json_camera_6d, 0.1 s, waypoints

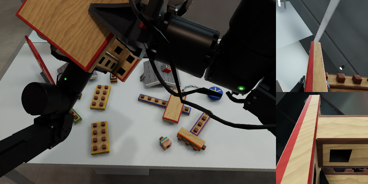R -48 -97 254, -91 -39 13, 13 2 99, 16. L -75 -125 437, 56 -82 -15, -35 -6 -94, 19. Camera 701, -3 -64 -77
{"right": {"position": [-0.048, -0.097, 0.254], "rotation": [0.391, -0.920, -0.028, 0.127, 0.023, 0.992], "gripper": 0.016}, "left": {"position": [-0.075, -0.125, 0.437], "rotation": [-0.756, -0.573, 0.317, -0.348, -0.059, -0.936], "gripper": 0.019}}

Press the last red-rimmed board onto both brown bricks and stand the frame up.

{"right": {"position": [-0.041, -0.106, 0.288], "rotation": [0.449, -0.893, -0.018, 0.216, 0.089, 0.972], "gripper": 0.000}, "left": {"position": [-0.061, -0.116, 0.470], "rotation": [-0.737, -0.587, 0.335, -0.323, -0.128, -0.938], "gripper": 0.000}}
